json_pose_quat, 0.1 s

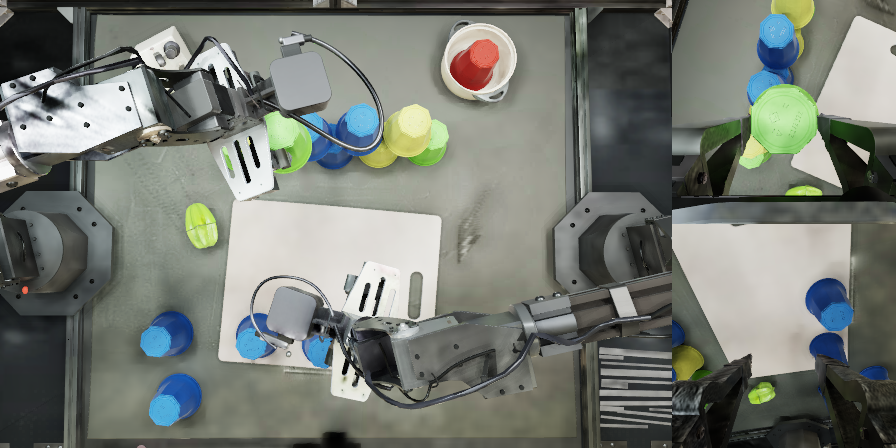R -82 -16 196, 7 25 -97, -96 27 0, 54. L 140 69 269, 12 -38 -92, -95 -32 0, 50. Camera 2 1 850, 5 -1 -100, 0 -100 1
{"right": {"position": [-0.082, -0.016, 0.196], "rotation": [0.102, -0.601, 0.789, 0.079], "gripper": 0.054}, "left": {"position": [0.140, 0.069, 0.269], "rotation": [0.120, 0.797, -0.569, 0.164], "gripper": 0.050}}

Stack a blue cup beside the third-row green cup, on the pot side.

{"right": {"position": [-0.090, -0.013, 0.189], "rotation": [0.101, -0.606, 0.785, 0.078]}, "left": {"position": [0.145, 0.062, 0.273], "rotation": [0.121, 0.798, -0.565, 0.171], "gripper": 0.036}}
